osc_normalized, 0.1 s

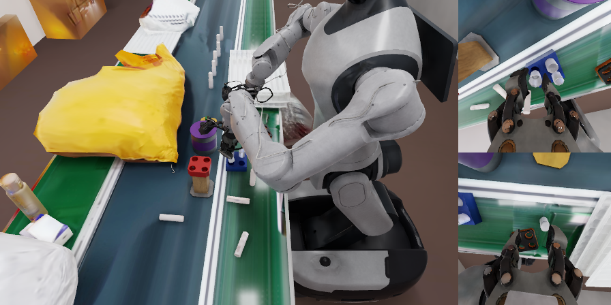R 288 -273 96, 27 2 -96, 1 -100 -2, 53. L 353 -37 86, 11 -8 -99, -53 -84 1, 25. Camera 357 755 919, 0 -69 -73, -100 1 0

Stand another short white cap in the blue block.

[-0.011, -0.018, -0.026, 0.006, -0.004, 0.004, 0.11, 0.003, 0.000, 0.003, 0.000, 0.000, 0.000, 1.00]
